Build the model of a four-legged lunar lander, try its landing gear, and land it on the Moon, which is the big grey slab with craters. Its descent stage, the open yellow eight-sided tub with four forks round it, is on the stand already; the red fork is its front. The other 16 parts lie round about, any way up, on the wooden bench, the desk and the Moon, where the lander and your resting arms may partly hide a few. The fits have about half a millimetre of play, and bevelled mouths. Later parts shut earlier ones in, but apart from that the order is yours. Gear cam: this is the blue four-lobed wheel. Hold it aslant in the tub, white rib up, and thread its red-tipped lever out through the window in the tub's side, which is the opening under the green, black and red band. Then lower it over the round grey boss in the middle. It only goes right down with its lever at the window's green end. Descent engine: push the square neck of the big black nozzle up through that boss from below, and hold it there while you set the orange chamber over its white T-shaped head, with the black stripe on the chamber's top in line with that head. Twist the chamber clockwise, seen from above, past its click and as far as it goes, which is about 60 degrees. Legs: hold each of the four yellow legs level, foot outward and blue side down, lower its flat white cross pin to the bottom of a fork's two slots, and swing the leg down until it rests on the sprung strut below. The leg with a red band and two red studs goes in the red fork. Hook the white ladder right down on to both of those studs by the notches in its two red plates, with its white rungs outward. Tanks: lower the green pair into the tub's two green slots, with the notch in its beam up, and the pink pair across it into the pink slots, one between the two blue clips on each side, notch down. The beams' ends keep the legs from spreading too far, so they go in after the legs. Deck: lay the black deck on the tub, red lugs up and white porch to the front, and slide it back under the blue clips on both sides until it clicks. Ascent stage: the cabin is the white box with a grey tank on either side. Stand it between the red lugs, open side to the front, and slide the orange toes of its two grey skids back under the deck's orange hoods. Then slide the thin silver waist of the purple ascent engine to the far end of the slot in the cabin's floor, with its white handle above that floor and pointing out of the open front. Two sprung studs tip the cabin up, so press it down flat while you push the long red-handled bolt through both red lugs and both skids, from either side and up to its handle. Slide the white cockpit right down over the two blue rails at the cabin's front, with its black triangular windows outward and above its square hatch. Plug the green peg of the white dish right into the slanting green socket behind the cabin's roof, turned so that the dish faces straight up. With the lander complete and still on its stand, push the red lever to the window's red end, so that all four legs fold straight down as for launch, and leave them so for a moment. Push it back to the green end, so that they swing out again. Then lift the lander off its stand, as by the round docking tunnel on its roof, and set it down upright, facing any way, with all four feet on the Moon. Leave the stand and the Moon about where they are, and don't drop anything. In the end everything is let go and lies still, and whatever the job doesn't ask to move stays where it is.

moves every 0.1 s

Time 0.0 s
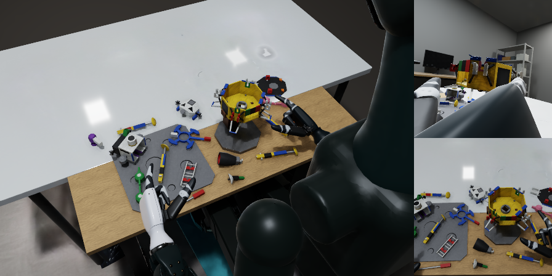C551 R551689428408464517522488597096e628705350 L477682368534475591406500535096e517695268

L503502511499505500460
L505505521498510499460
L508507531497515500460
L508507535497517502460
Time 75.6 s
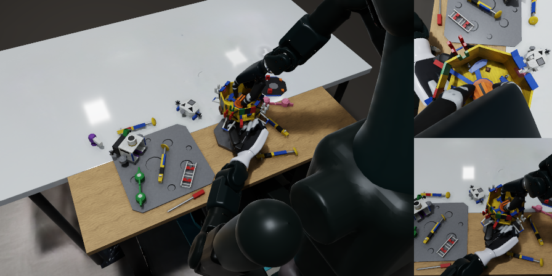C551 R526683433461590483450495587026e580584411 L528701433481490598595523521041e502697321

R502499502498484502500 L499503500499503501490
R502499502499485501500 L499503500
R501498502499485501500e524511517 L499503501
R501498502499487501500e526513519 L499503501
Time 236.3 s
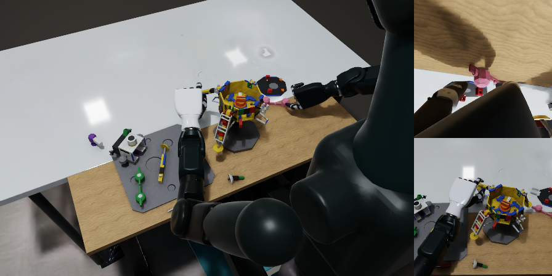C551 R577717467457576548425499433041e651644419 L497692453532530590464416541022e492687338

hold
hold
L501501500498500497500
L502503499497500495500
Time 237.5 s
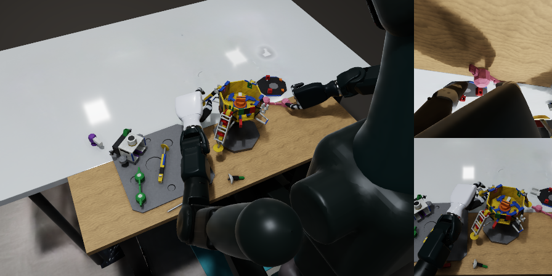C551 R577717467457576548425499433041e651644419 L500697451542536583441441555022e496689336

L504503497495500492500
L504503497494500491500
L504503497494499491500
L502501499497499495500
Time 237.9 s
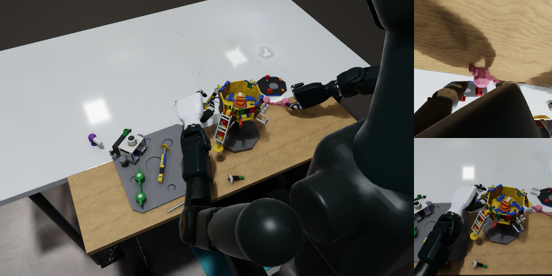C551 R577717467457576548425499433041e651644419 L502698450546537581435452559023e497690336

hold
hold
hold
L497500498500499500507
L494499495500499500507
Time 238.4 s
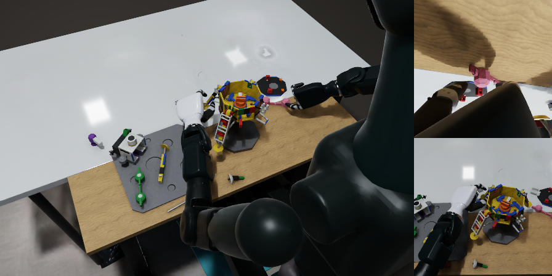C551 R577717467457576548425499433041e651644419 L502698450546537581435452559025e497690335

L493497491500500500505
L492496489
L492497491
L493498493
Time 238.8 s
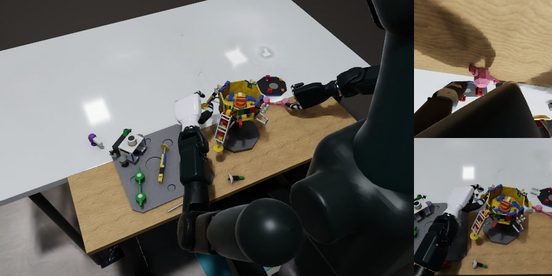C551 R577717467457576548425499433041e651644419 L500696447547536581435453559026e496691333

L495498493
L494498493
L494498493
L494498493
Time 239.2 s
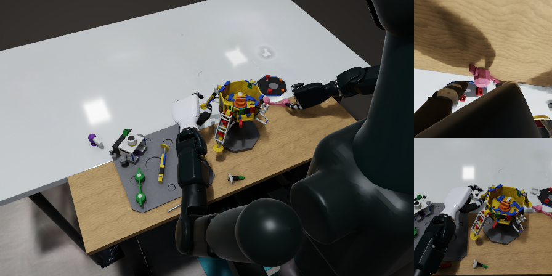C551 R577717467457576548425499433041e651644419 L499695444547536581435453559026e495691331

L494498494
L496500496
L497500498
hold
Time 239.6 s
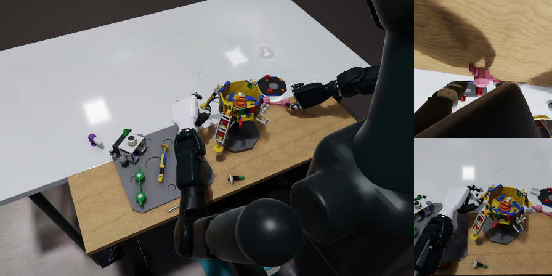C551 R577717467457576548425499433041e651644419 L498695443547536581435453559026e494692329

hold
hold
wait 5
L492498493499497504496
L485495486498494509500
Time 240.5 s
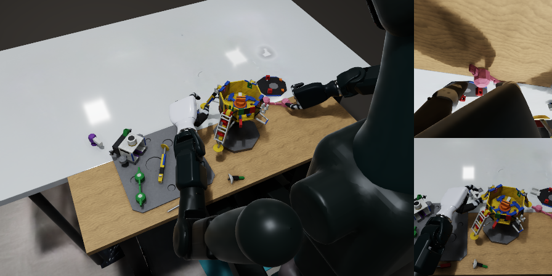C551 R577717467457576548425499433041e651644419 L495694442542539582434451557026e494692328

L479494480496491511500
L477494477495489511500
L478497477493488509500e516509490
L479499478492487507500e523510495
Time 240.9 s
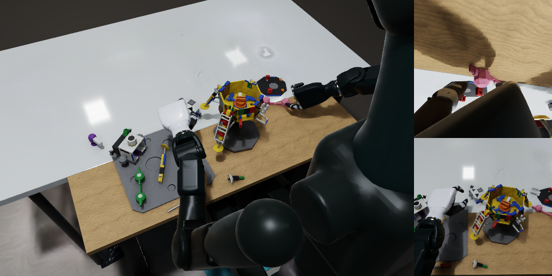C551 R577717467457576548425499433041e651644419 L485692433521552583434446551026e494693323

L481499482492486502500
L482498484492486501500
L481498485491486501500e518502510
L482499485491486499500e526503516
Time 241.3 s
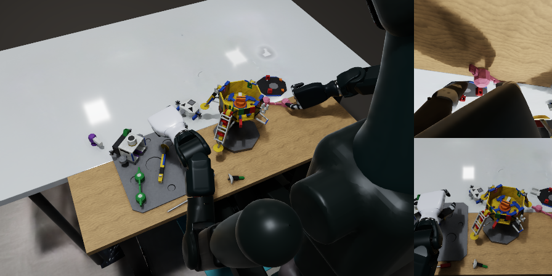C551 R577717467457576548425499433041e651644419 L475694425503564577425451544026e500695325

L487501487491487496500
L488502488490487495500
L487503488490487494500e520495524
L488504489490488493500e519494525
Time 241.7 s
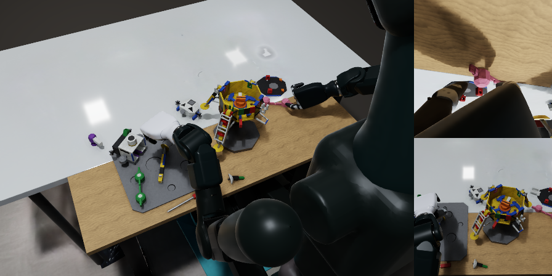C551 R577717467457576548425499433041e651644419 L469696418493576565414462535026e507694332

L491505490489489492500
L491504490489490492500
L491503492490490492500
L489502492490490492500e512486530
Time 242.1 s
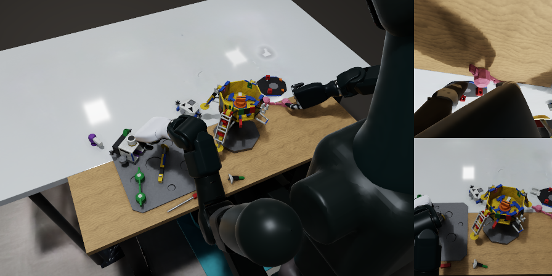C551 R577717467457576548425499433041e651644419 L464700412493586550406477526026e510691340

L491502492490490490500e527481538
L498503494490491488500
L502504497490492487500
L504504499491492487500
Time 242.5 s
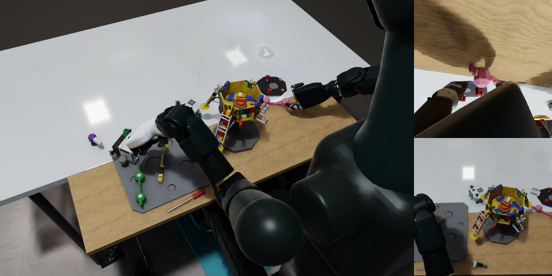C551 R577717467457576548425499433041e651644419 L460703406499594534401494514026e520682354

L505505501491492487500
L504505501491493487500
L505508504493496489500
L505510507495497492500
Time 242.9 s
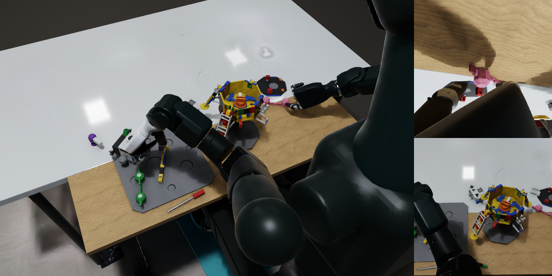C551 R577717467457576548425499433041e651644419 L461707405512597523401511504026e522672365

L504512505496498494500
L502507502497499497500e502490508
L500504501e506492507
L503503504
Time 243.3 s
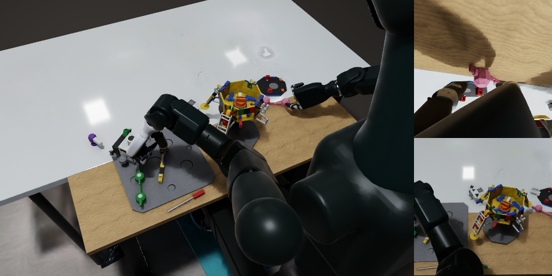C551 R577717467457576548425499433041e651644419 L461711405515597520401515501026e522669367

L506505504
L504507502
L503508501
L503509500499500499500
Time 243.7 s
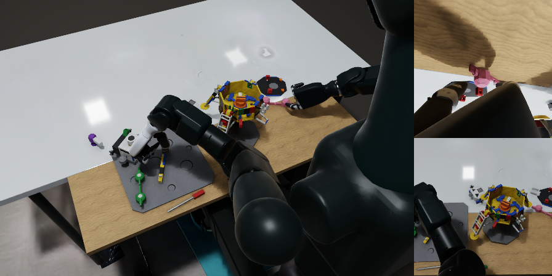C551 R577717467457576548425499433041e651644419 L462712406515597520401515502026e523670367

L503507500
L501503501e504497502
Le504497503
L502500502
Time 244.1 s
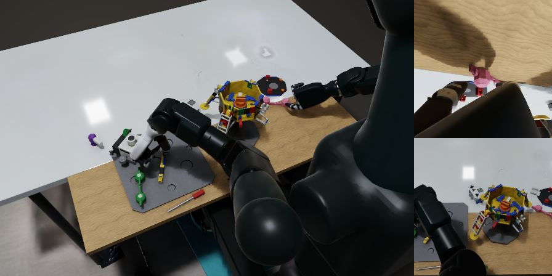C551 R577717467457576548425499433041e651644419 L463715405517597520401517501026e524669367

L501498503
L500498502
hold
hold
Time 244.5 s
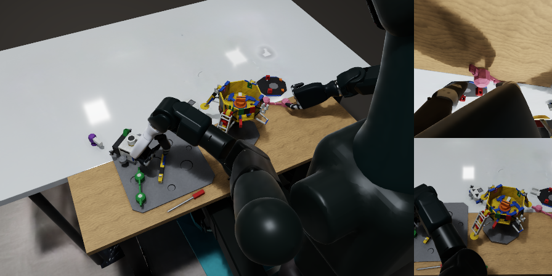C551 R577717467457576548425499433041e651644419 L463714406516597520401516501026e524669367

hold
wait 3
L501504501
L503508502501501500500
L504512502
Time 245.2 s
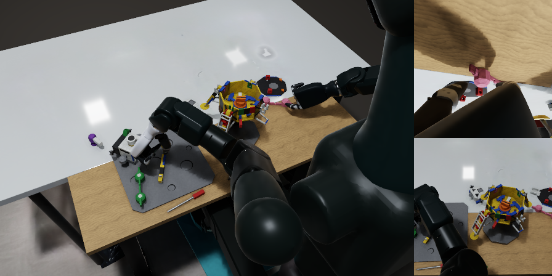C551 R577717467457576548425499433041e651644419 L463715407515597520401515503026e525669367

L504513501
L504510499
L503509499
L503509500
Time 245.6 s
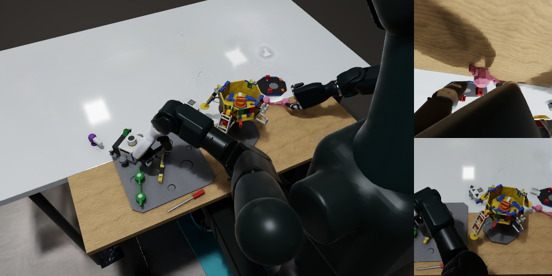C551 R577717467457576548425499433041e651644419 L464718408515597520401515504026e525670366

L504510500
L504510500
L503510500
L502507499
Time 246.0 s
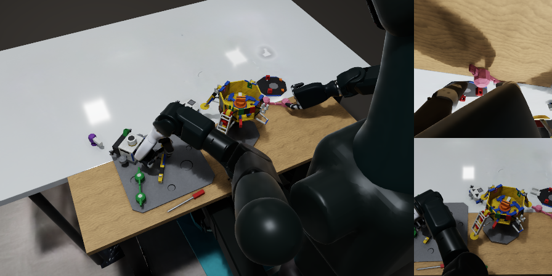C551 R577717467457576548425499433041e651644419 L465721408515597520401515504026e526671366

L502504498
L501502499
L501502499
L500502499
L500502499
hold
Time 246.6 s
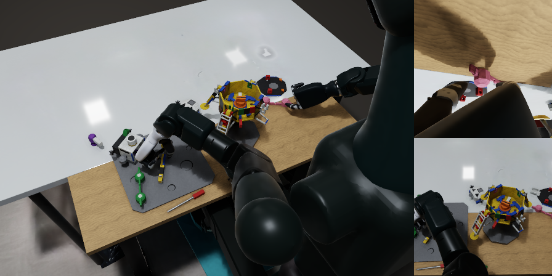C551 R577717467457576548425499433041e651644419 L465721408516597520401516503026e526671366

hold
hold
L500500500501500500476
L500500500501500499476
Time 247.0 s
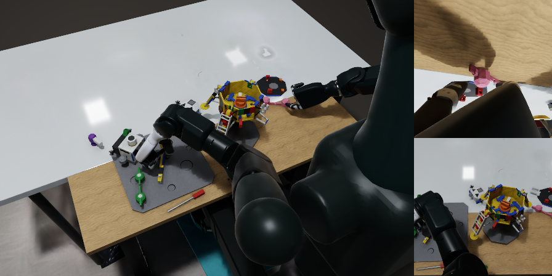C551 R577717467457576548425499433041e651644419 L466722408516597520401516503011e526671366

L500500499500500500494
L500500500500500500494
L500500500500500500494
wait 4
L498487501
L496474502500501502494
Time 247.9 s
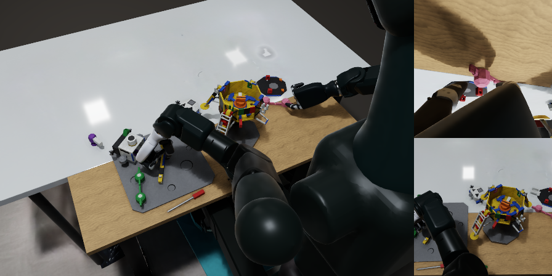C551 R577717467457576548425499433041e651644419 L466720407517596520402517503011e526671366

L485464503503502508494
L475460505506503513494
L472461505506504516494
L473462506507505517494
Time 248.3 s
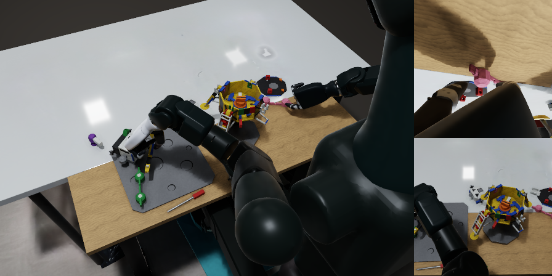C551 R577717467457576548425499433041e651644419 L457706409502597526400500508011e525670366

L476462507507506517494
L479463507507506517494e495511491
L483464509507506517494e493514489
L484466509506507518494
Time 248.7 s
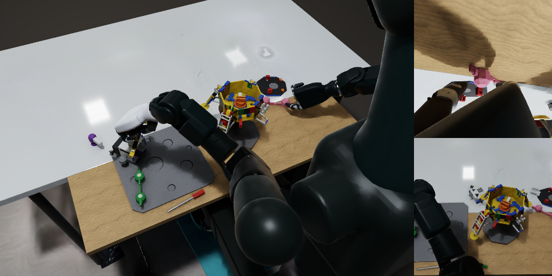C551 R577717467457576548425499433041e651644419 L450692413484592536404477516011e524673364

L487467510507507517494
L491467513507507517494
L495467514507508516494e490513488
L499468516507509516494e485515485
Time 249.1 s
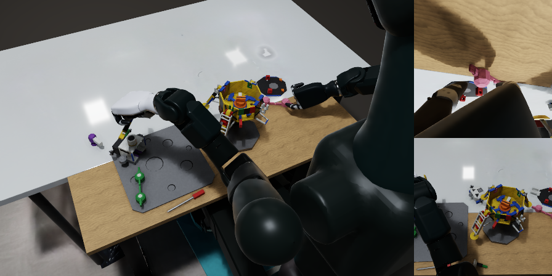C551 R577717467457576548425499433042e651644419 L448678419469582549414454522011e523676361

L499469513506509517494
L502471514506509516494
L508471517506510515494
L512471518506511515494e483512485
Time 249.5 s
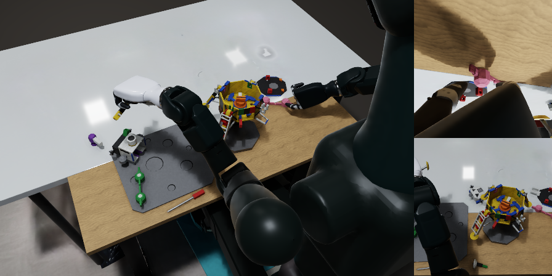C551 R577717467457576548425499433042e651644419 L450667425461569561429435527011e520680357

L517473518506512514494e480513483
L516475515505511515494
L521478515506511514494
L527478516506513514494
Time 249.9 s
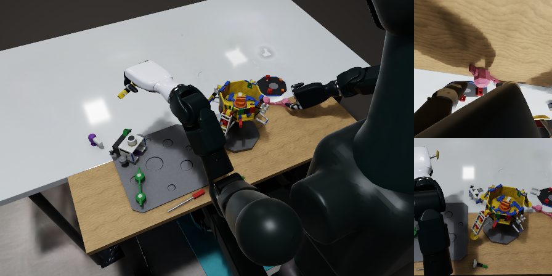C551 R577717467457576548425499433042e651644419 L458656432459555573447421531011e515684352

L531482515506514512494e487510485
L531485513506513511494e484509484
L518491507503508509494
L521494506503508507494
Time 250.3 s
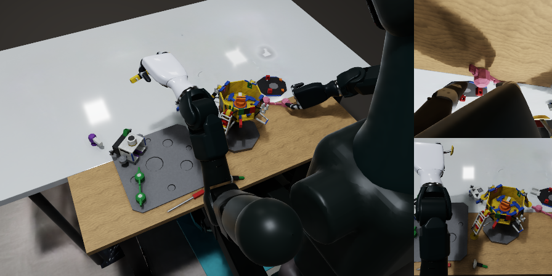C551 R577717467457576548425499433042e651644419 L468651436464545582463413532011e511687347

L529491508504511508494
L527493508503510507494
L528495506503510506494e491505490
L533495506504511506495e490506488
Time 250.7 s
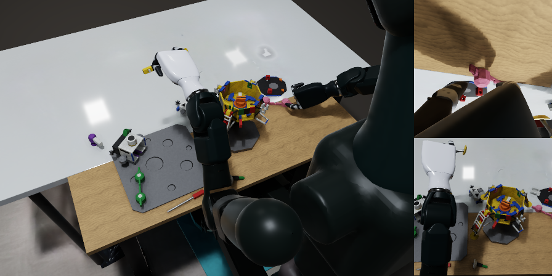C551 R577717467457576548425499433042e651644419 L479648439473538589475408531011e510688345

L529496504504510507495
L531499503504511506495
L534500502504512505495
L533502501503511505495
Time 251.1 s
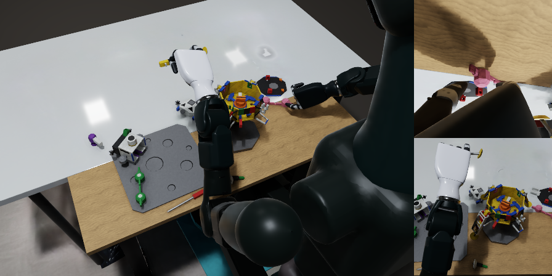C551 R577717467457576548425499433042e651644419 L491647440484530594487405528011e509690341

L534503500502511505495
L536504498502512504495
L536503498503512504495e493504489
L536505496503512503495e492504488
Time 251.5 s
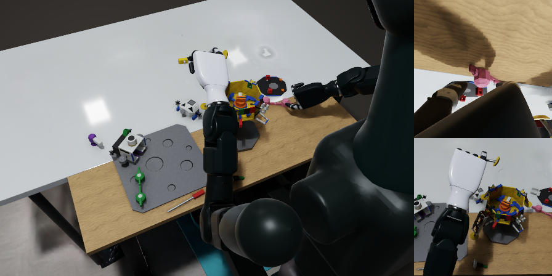C551 R577717467457576548425499433042e651644419 L505648440498526597497403526011e509692337

L536507495503512503495
L536508494502512503495
L536510492502512502495
L536511491502513502495
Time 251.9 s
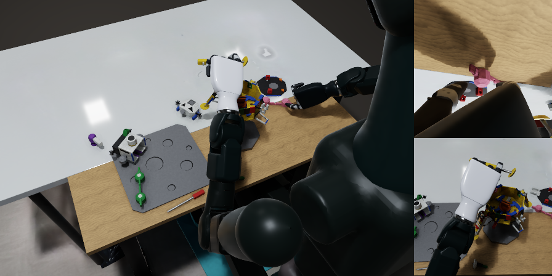C551 R577717467457576548425499433042e651644419 L518650437513522597504402522011e508694333

L536513490501513502495
L535513489501512501495
L535513487502512500495
L535514486501512500495e491502488
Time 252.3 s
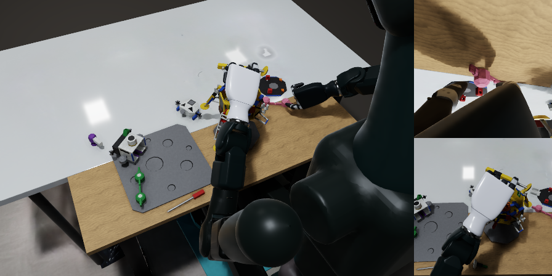C551 R577717467457576548425499433042e651644419 L530653433527519594508402517011e508696329

L533516485500512500495e488502488
L531516485501513500495
L531516484501513499495
L531519483500512498495
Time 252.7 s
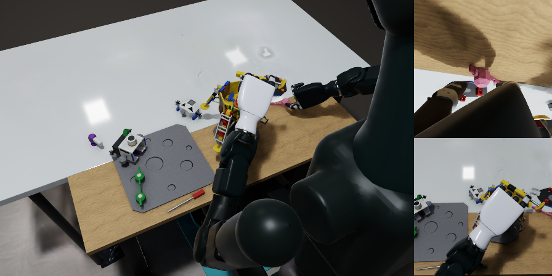C551 R577717467457576548425499433042e651644419 L544659427545517588510401513011e505696325

L531519481500512497495
L529520481500512497495e492501490
L526521480500512497495e490500490
L522521481500511498495
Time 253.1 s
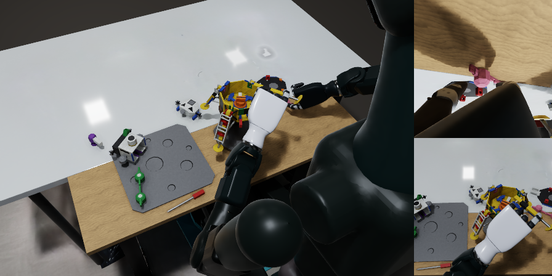C551 R577717467457576548425499433042e651644419 L555666419559513580508401511011e504697321

L518517483500509498495
L514517487500507498495
L510515490500505498495
L507515492499504498495e493499497
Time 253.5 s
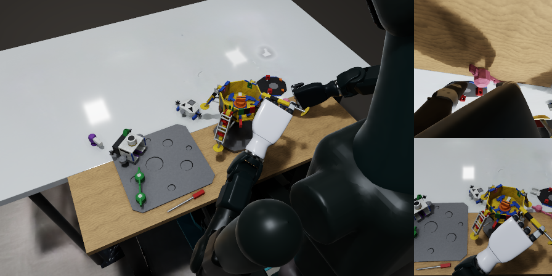C551 R577717467457576548425499433042e651644419 L559671414566511574505401509011e503698318

L506511493499503498495e491498498
L503509496
L501506499
L499506500
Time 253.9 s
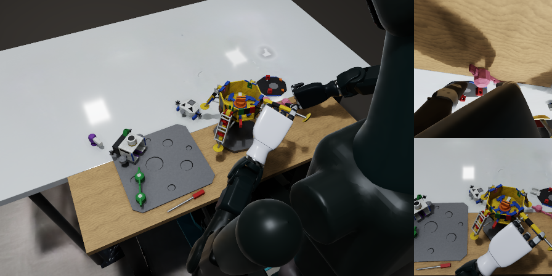C551 R577717467457576548425499433042e651644419 L560675413568511573505401510011e502698317

L498507501
L498507501
L499506501
L500503500
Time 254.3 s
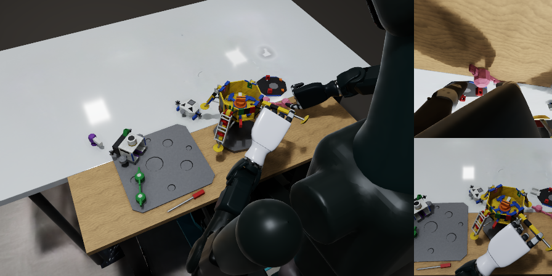C551 R577717467457576548425499433042e651644419 L560677413568511573504401511011e502698317

hold
hold
hold
L498499502501501501495
L497500504500501502495
